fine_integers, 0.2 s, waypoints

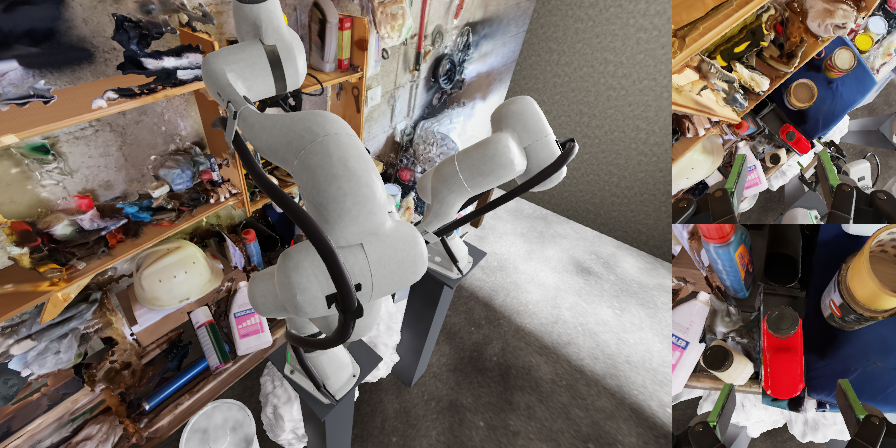R 222 90 166, 62 4 -79, 15 -99 6, 86. L 299 131 581, 37 -29 -88, -62 -79 0, 60. Camera -425 614 976, 54 -52 -66, -69 -72 0
22241,8993,16606,29515,2488,10228,8560,29919,13052,58116,27434,-9452,6919,6039

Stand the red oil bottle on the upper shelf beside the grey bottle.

22180,9372,16440,29671,2736,9965,8557,29918,13055,58068,27436,-9474,6889,6028
